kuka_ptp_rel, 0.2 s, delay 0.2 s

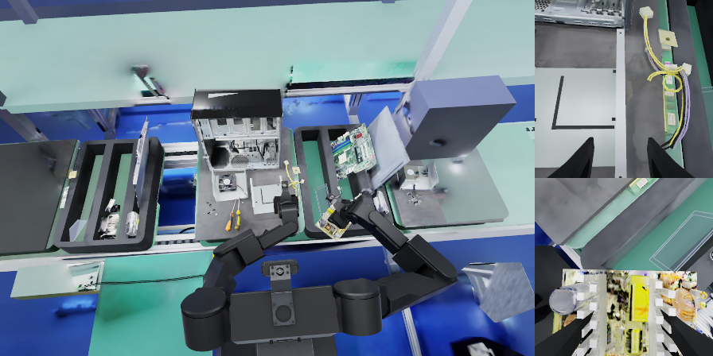R joints -30 58 44 -105 -61 12 60, 400 -258 104, 32 35 -88, 73 -68 0, 48. L joints 40 5 -67 77 17 68 -65, 506 -64 83, 71 2 -70, 3 -100 0, 44. Camera -113 35 1345, 50 -2 -87, -7 -100 -1

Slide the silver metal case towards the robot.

R: GRIP(4.9)
L: PTP_REL {A1 -0.01, A2 0.01, A3 -0.08, A4 0.02, A5 -0.04, A6 0.09, A7 -0.07}
L: GRIP(45.0)
